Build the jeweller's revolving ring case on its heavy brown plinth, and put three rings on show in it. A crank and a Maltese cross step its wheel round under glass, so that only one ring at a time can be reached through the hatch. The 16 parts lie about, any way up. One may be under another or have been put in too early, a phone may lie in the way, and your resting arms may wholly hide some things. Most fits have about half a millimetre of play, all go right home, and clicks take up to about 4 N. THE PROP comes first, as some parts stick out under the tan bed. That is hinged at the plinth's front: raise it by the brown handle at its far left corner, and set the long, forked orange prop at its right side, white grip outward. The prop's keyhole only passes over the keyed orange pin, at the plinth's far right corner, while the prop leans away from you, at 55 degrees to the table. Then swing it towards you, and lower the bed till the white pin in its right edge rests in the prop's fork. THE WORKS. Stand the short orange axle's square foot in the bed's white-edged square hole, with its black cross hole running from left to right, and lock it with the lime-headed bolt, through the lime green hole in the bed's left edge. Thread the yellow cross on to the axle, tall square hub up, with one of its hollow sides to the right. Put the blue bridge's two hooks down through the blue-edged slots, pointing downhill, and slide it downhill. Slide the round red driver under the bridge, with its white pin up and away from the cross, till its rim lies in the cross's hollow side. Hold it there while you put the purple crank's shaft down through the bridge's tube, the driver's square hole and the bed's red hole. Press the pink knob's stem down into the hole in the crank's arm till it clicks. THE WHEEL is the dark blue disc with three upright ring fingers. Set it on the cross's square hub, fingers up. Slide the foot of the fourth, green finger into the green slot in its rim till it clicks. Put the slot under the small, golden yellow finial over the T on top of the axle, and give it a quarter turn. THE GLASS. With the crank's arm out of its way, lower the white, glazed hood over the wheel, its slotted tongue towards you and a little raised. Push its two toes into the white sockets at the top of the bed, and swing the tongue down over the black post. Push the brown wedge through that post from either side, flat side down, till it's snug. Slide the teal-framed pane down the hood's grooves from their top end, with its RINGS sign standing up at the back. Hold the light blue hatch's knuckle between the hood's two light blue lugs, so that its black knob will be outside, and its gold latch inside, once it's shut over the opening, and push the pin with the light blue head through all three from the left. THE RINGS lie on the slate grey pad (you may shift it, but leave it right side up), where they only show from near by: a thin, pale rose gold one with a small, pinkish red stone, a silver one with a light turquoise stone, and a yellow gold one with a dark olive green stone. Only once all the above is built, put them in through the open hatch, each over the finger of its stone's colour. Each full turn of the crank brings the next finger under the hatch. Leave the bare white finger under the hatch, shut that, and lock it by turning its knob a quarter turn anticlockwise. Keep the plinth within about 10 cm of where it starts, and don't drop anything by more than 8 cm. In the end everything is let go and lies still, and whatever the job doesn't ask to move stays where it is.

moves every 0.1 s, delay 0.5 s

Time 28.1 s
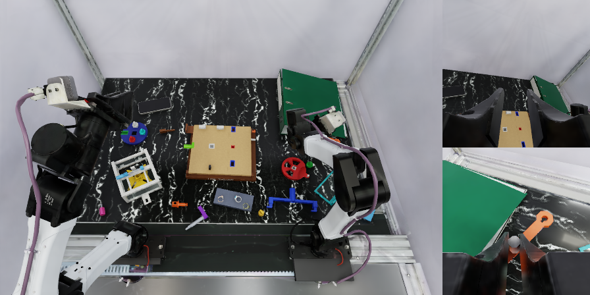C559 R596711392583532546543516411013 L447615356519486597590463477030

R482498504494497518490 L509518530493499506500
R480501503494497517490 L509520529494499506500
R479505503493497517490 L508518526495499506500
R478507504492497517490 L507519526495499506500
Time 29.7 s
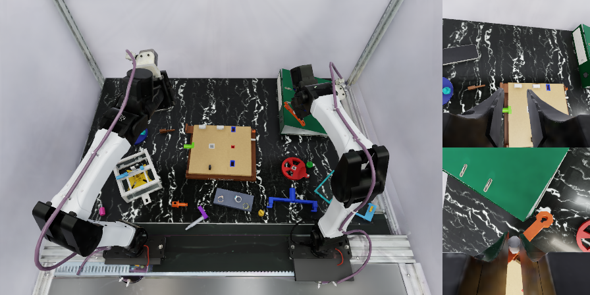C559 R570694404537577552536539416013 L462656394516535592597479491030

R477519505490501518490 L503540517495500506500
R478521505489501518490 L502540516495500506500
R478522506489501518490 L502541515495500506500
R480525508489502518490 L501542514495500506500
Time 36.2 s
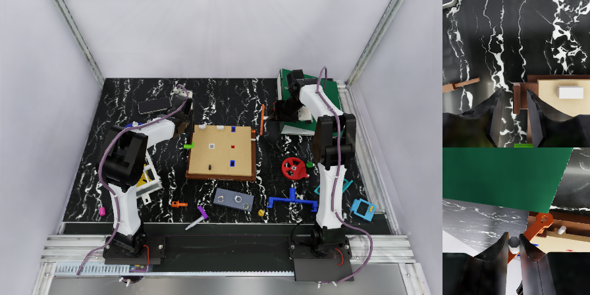C559 R547725416475596516496516401013 L466729414504570572600501493030

hold
hold
hold
hold
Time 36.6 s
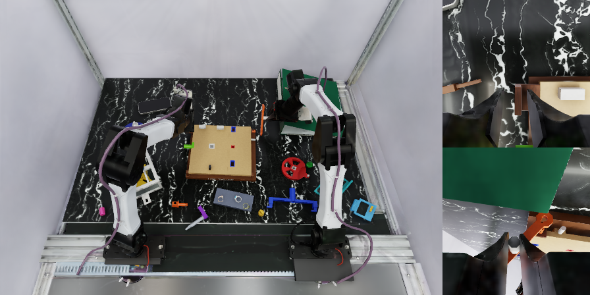C559 R547725416475595517496516401013 L465729414504570572600501494030

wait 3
L501499500500500499470
L501499500500500499470
L501499500500500499480
L499499500501500500493
L499499500500500500493
L499499500500500500493
hold
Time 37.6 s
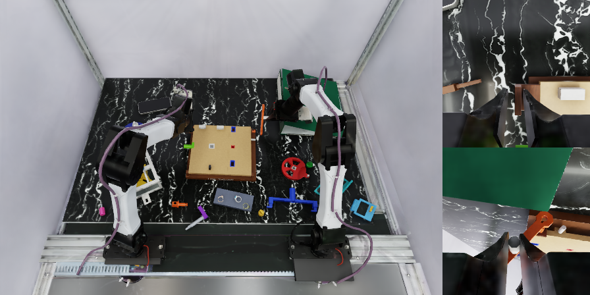C559 R547725416475595517496516401013 L466729414504570572600501493014

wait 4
L501488498506500500493
L504477495512500500493
L504467493518500499493
L503457490523500499493
L502455487523500499493
L502456485523500499493
L503459483523500499493
L503460481523500499493
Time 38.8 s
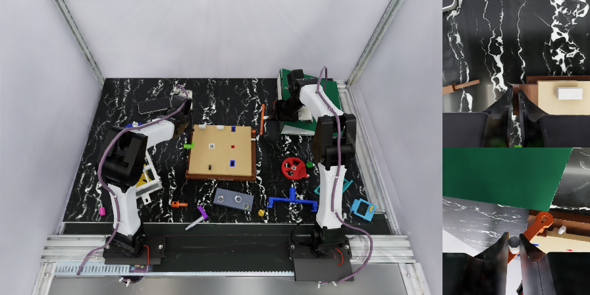C559 R547725416475595517496516401013 L466727414505567574600501493008

L502462479523500499493
L501464477522500499493
L501465475523500499493
L501466473523500499493
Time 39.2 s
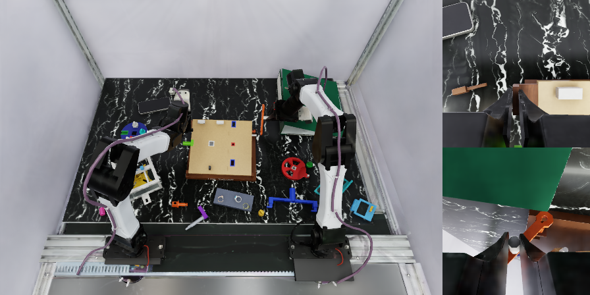C559 R547725416475595517496516401013 L466716411505548587600501493008

L501468471523500499493
L501470470523500499493
L501479477516500499493
L501488485510500500493
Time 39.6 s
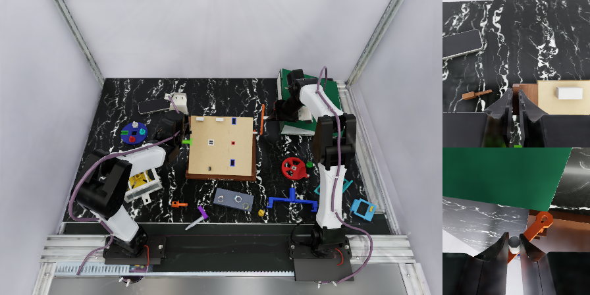C559 R547725416475595517496516401013 L465705406506528596600502493008

L502495492505500500493
L502497493503500500493
L502497494
L502497494
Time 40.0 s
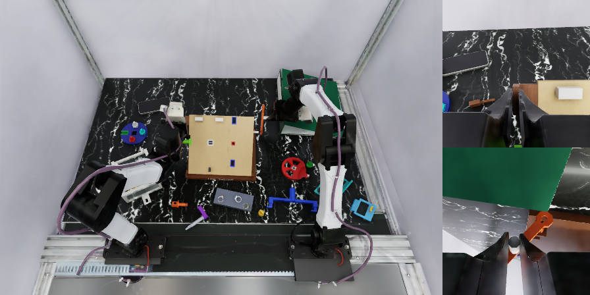C559 R547725416475595517496516401013 L465696398506507600600502494008

L502498495
L502499496
L502500497
L502501498
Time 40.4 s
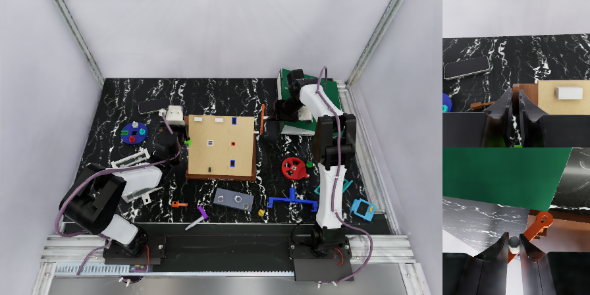C559 R547724416475595517496516401013 L465695397506503600600502494008

L502502499
L502502499
L502502499
L502502499
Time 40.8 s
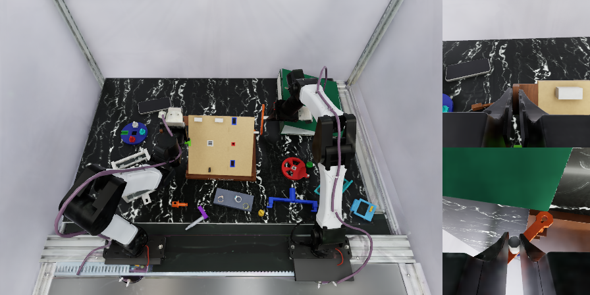C559 R547724416475595517496516401013 L465694396505500600600502495008

L502502500
L502502500
L502502500
L502502500
R497500500 L502502500
R494500500 L502502500
R492500500 L502502500
R492501500 L501502500
R490501499 L501502500
R489501500 L501502500
R493501500 L501502500
R496501501 L501502500
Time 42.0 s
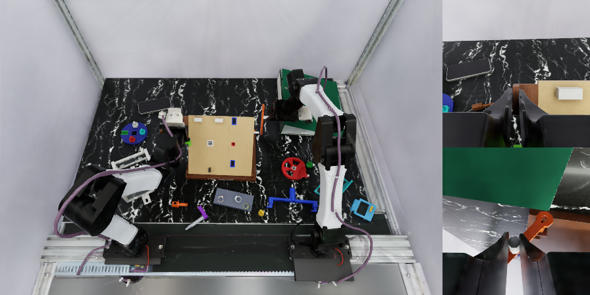C559 R547724416475595517496516401013 L465694396505499600600502495008

R499502502 L501502500
R500502502 L501502500
R500502502 L501502500
R500502502 L501502500
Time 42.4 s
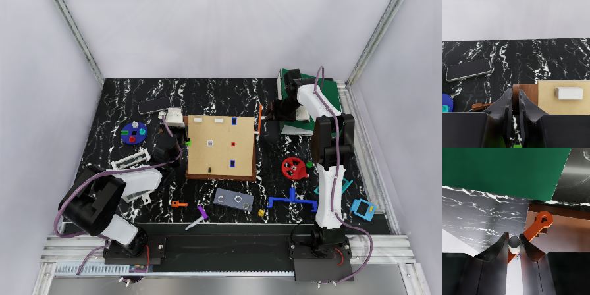C559 R544724416475595517497516401013 L465694396505500600600502495008

R500502502 L501502500
R500502501
R500502501
R500502501
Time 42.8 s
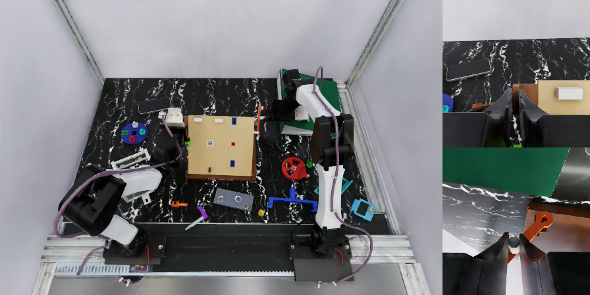C559 R544724416475595517497516401013 L465694396505500600600502495008

hold
hold
hold
hold
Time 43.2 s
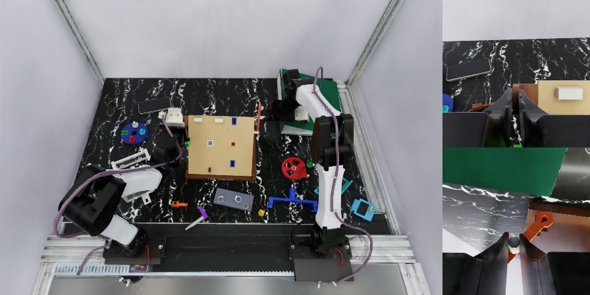C559 R544724416475595517495516401013 L465694396505500600600502495008

hold
hold
hold
hold
R499501499
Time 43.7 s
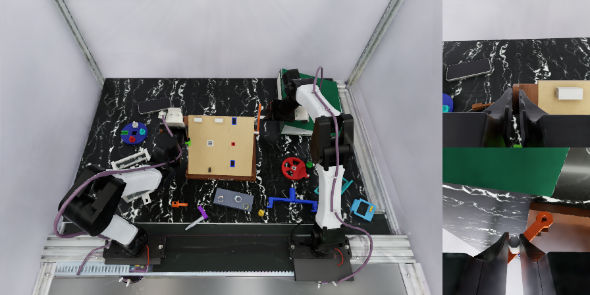C559 R544724416475595517495516401013 L465694396505500600600502495008

R498501499
R497500499
R496500499
R496500500
R496500500
R496500501
R496500501
R496500501
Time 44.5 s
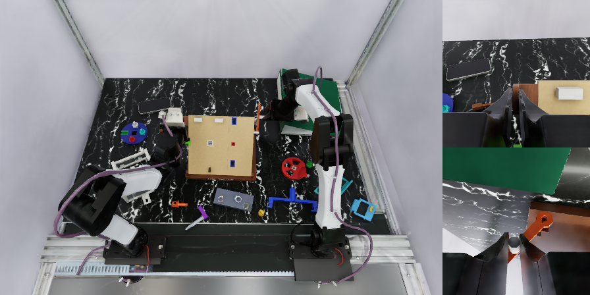C559 R543724416475595517496517402013 L465694396505500600600502495008

R496500501
R496500501
R496501501
R496501501
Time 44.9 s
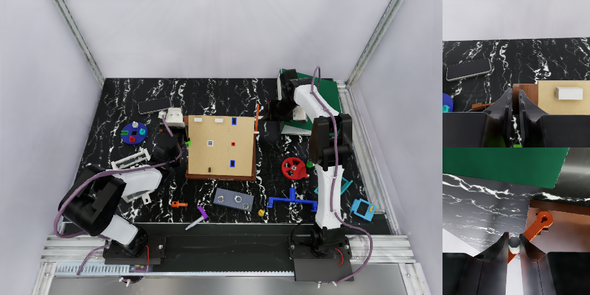C559 R542724416475595517496517401013 L465694396505500600600502495008

R497501501
R496501501
R497501501
R499502501
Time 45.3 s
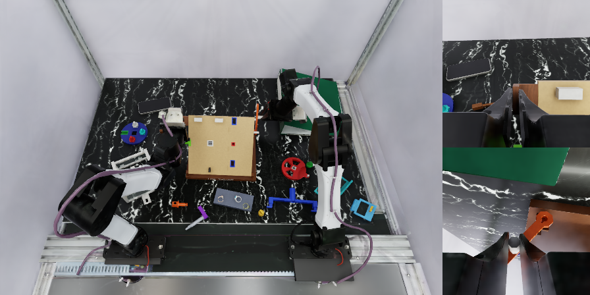C559 R541724416476595517496517402013 L465694396505500600600502495008

R501502501
R501502501
hold
hold
hold
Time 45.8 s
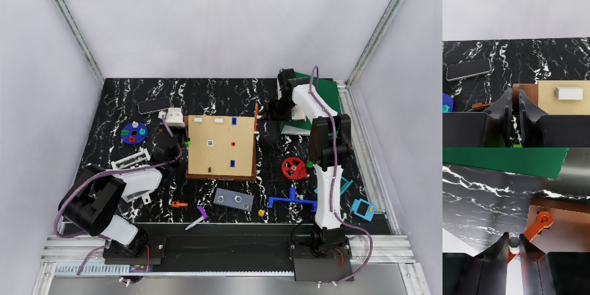C559 R540724416476596518496517402013 L465694396505500600600502495008

hold
hold
hold
R498501500
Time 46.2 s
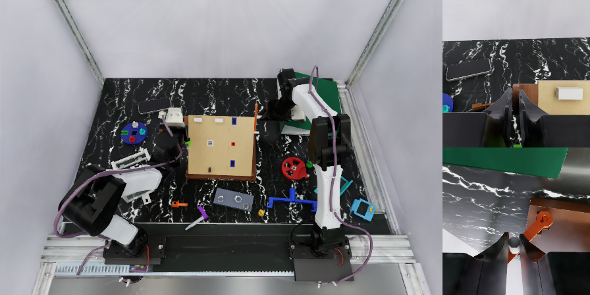C559 R540724416476596517496517401013 L465694396505500600600502495008

R497501500
R495500500
R495500501500501500490
R494499501
R493499501501501501490
R495499501
R497499501
R497499501
R498499501
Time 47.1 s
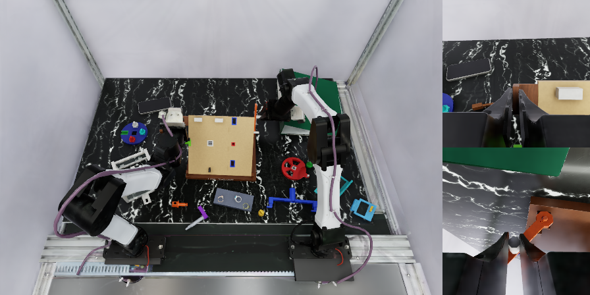C559 R539724416475595517495516401013 L465694396505500600600502495008

R497499501
R497499501
R497499501
R498499501
R498499501
R498499501
R498499501
R498499500
R498498500
R498498500
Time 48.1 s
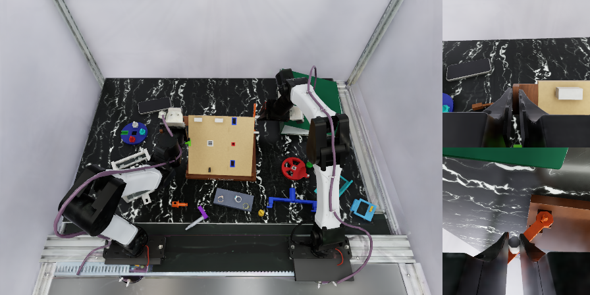C559 R539724416475595517495516401013 L465694396505500600600502495008

R498498500
R498499500
R499498498508500500490
R500497495516500499490
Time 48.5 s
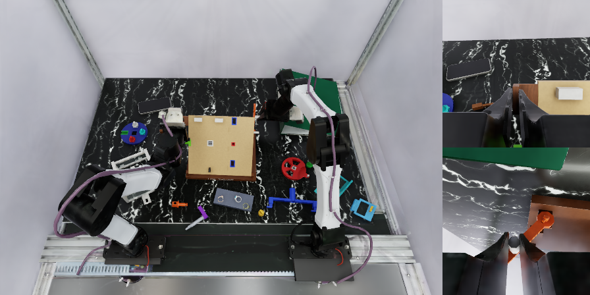C559 R539724416475595517494516402013 L465694396505500600600502495008

R500495493523500499490
R500494493526500498490
R500495492526499497490
R499495492526499497490
R499496492526499497490
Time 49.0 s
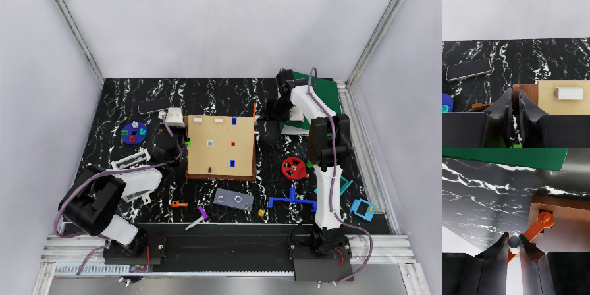C559 R539724416475594521493520402013 L465694396505500600600502495008

R499497491526499497490
R499498491526499497490
R499498491526499496490
R499499490527498496490
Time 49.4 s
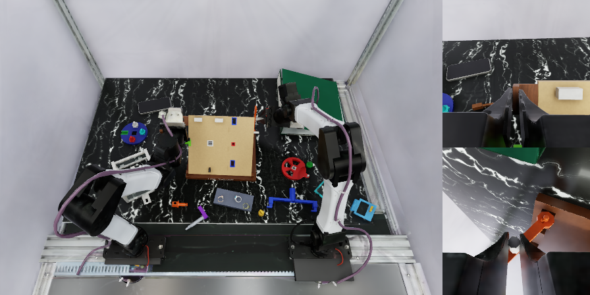C559 R539722413475585546492545411013 L465694396505500600600502495008

R499500490527498496490
R499501490527498496490
R499501490527498495490
R499502494519499496490
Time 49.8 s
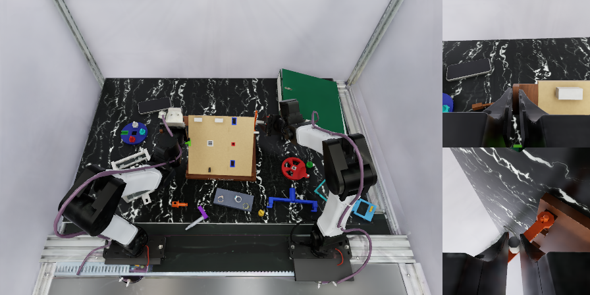C559 R539721409477570568491568427013 L465694396505500600600502495008

R499502495518498496490
R499503495516498496490
R499503494518499496490
R499504494518499496490
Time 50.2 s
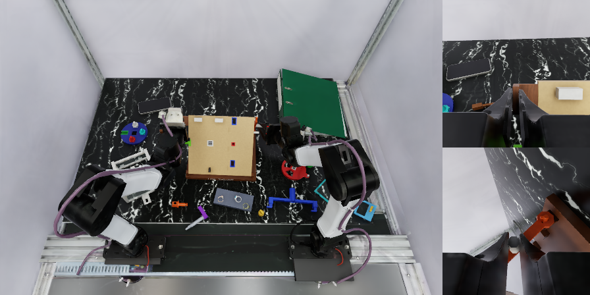C559 R539721405478549584492585448013 L465694396505500600600502495008

R500504494518499495490
R500503495515499496490
R500503497510499496490
R500502499505500496490
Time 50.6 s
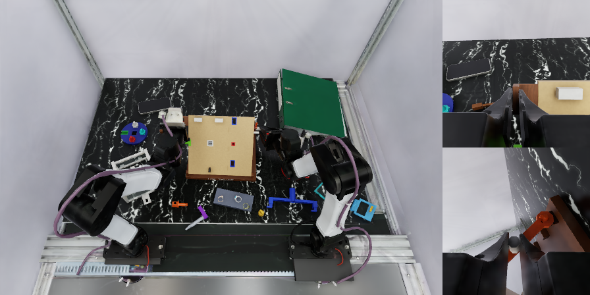C559 R539721403479533592493593465013 L465694396505500600600502495008

R500502500503500496490
R500502500502499496490
R501502501501499496490
R500502501501499497490
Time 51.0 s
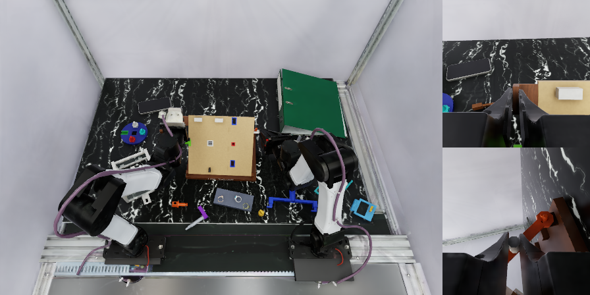C559 R538722401479518596494598480012 L465694396505500600600502495008

R500502501501499497490
R501502501
R501502501
R501502501
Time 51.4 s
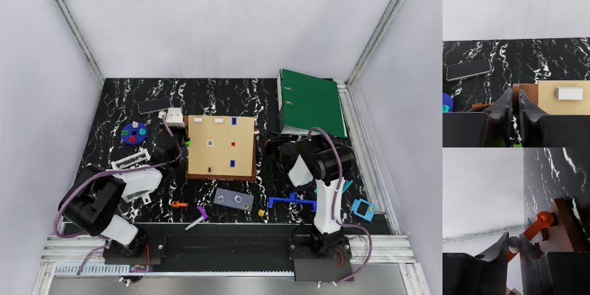C559 R538722400479516597494598483013 L465694396505500600600502495008

R501502501
R501503501
R501502501
R501502501 L499502503498499500492
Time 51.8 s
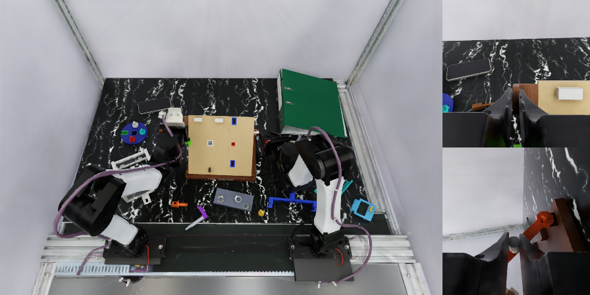C559 R538722400479515597497599484013 L465694396505500600600502495008

R500502501 L498504506496499500492
R500502500 L498506508495499500492
R499502500 L498508509494499501492
R499502500 L498508510494500501492
R499502500 L498509510493500500492
R500502500 L498507508495500500492
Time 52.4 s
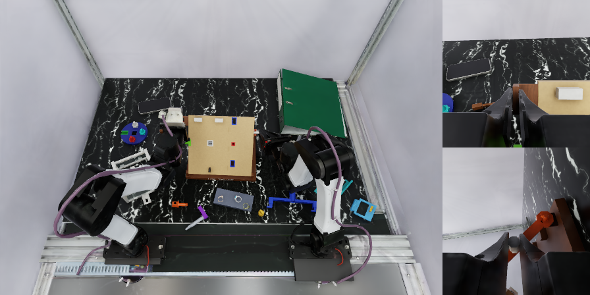C559 R538722400479515597497599484013 L465694396505500600600502495008

R500502501 L498506507495500500492
R500502500 L498506507495500500492
R499502500 L498506507496500500492
R499502500 L498507507495500500492
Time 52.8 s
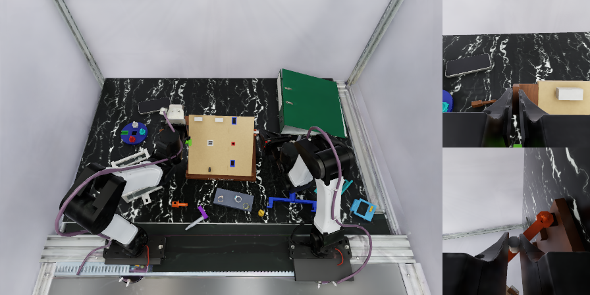C559 R538722400479515597497599484013 L465696398504506600600502496008

L498507507495500500492
L498506507496500500492
L498505505497500500492
L498503504
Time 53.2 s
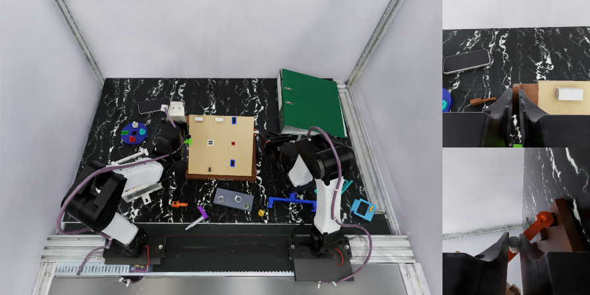C559 R538722400479515597497599484013 L465697400504511599600502496008

L498503504
L498502503
L498502503
L498501502
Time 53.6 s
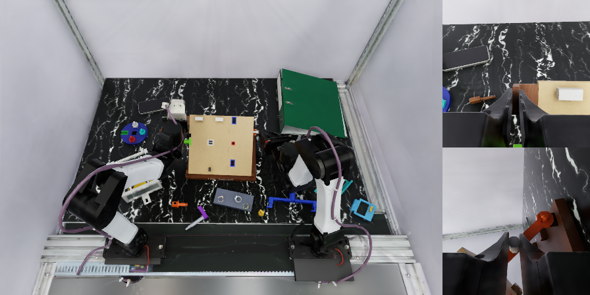C559 R538722400479515597497599484013 L465699401503514599600502496008

L498500502
L498500501
L498499501
L498499500
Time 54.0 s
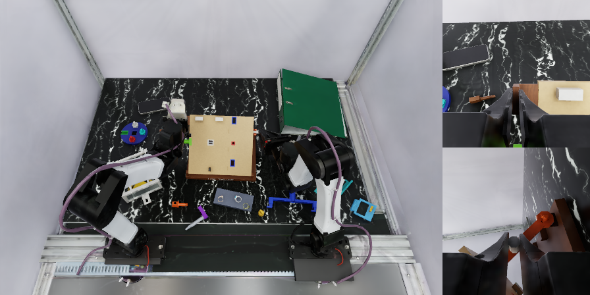C559 R538722400479515597497599484013 L465699401503516599600502496008

L498499500
L498499500
L498499500
L498499500
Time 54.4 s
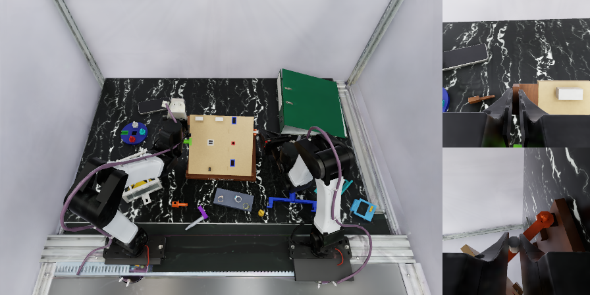C559 R538722400479515597497599484013 L465700402504516599600502495008

L498499500
L498499500
L498499500500500500524
L498499500500499500524
L499499500500500500522
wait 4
L502496496
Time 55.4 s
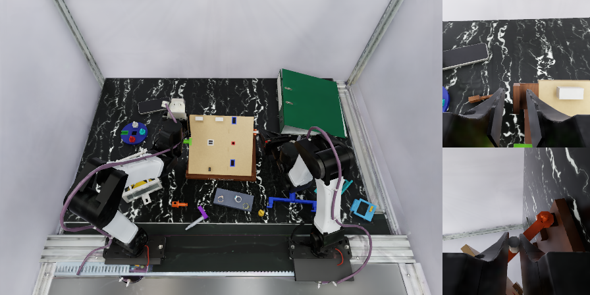C559 R538722400479515597497599484013 L465700402504517599600502496029

L504494492
L503490484
L500484478
L496479479503497499500
L492474485505496498500
L492479494506495498500
L491486498505494499500
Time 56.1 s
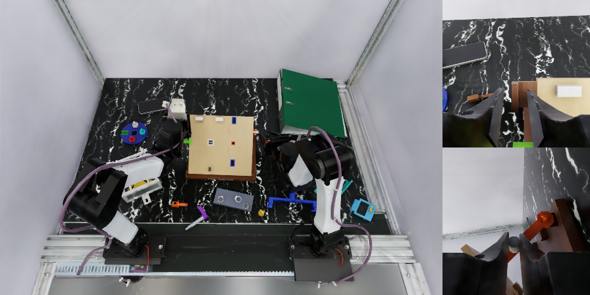C559 R538722400479515597497599484013 L466701401506519598600503494031

L491489500504494499500
L491488501505494499500
L491487502505494499500
L491485503506494498500
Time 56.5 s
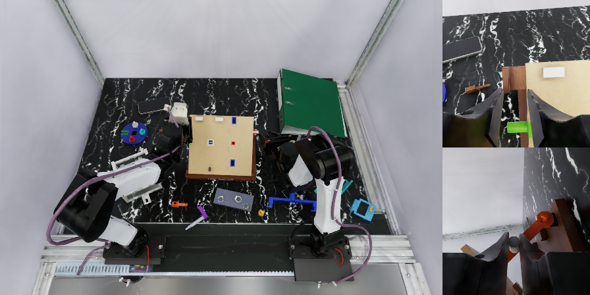C559 R538722400479515597497599484013 L468698394510521597599503489031

L492485503506494498500
L494485503506495498500
L496488502505497498500
L498492501503499499500
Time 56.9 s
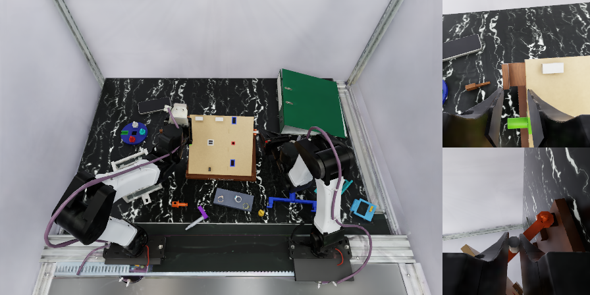C559 R538722400479515597497599484013 L468699393510522597599504489031

L500497501
hold
hold
L501502500
